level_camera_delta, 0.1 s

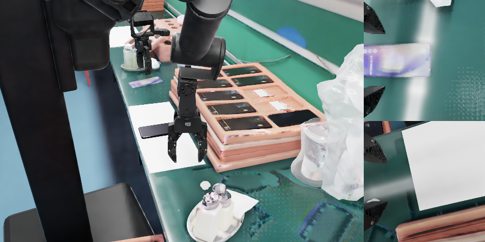R 19 607 804, 0 100 1, 100 0 3, 64. L -177 619 1494, 0 100 0, 45 0 -89, 85. Camera 674, 0 51 86, 100 0 0

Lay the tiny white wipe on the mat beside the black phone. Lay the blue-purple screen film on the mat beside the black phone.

R535516464499483499493 L501513500500500500499
